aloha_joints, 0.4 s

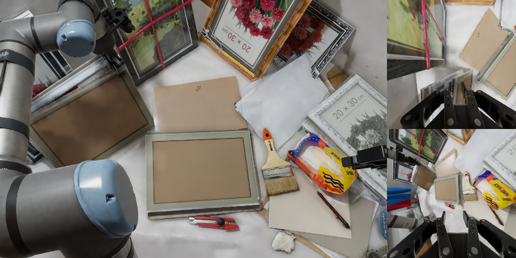R joints -90 -85 -105 -83 131 -10, 441 -262 310, -4 66 -75, 13 -74 -66, 50. L joints -70 -121 -68 -87 83 61, 693 378 190, -6 -15 -99, -65 -74 15, 30. Camera 210 77 972, 38 5 -93, 13 -99 0
[-1.229, -2.108, -1.186, -1.524, 1.454, 1.061, 0.34, -1.570, -1.490, -1.827, -1.452, 2.289, -0.176, 0.57]

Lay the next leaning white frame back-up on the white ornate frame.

[-1.153, -1.868, -1.474, -1.466, 1.460, 1.135, 0.34, -1.570, -1.490, -1.827, -1.452, 2.289, -0.176, 0.57]
